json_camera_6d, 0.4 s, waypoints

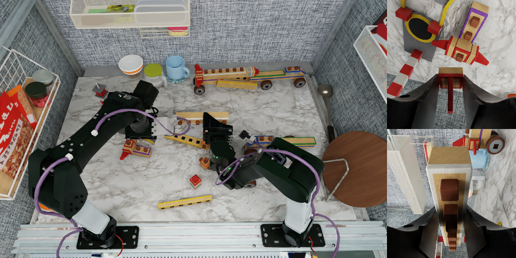R 51 -40 860, 4 -85 52, 4 52 85, 32. L -209 14 840, -3 29 96, 2 96 -29, 31. Camera 859, -2 -54 -84
{"right": {"position": [0.051, -0.040, 0.860], "rotation": [0.998, 0.017, -0.055, 0.039, 0.519, 0.854], "gripper": 0.032}, "left": {"position": [-0.209, 0.014, 0.840], "rotation": [0.999, -0.010, 0.036, 0.020, 0.956, -0.294], "gripper": 0.031}}

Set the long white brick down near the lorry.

{"right": {"position": [0.051, -0.040, 0.860], "rotation": [0.998, 0.018, -0.054, 0.037, 0.519, 0.854], "gripper": 0.000}, "left": {"position": [-0.236, 0.028, 0.860], "rotation": [0.972, 0.197, -0.128, -0.235, 0.839, -0.490], "gripper": 0.000}}
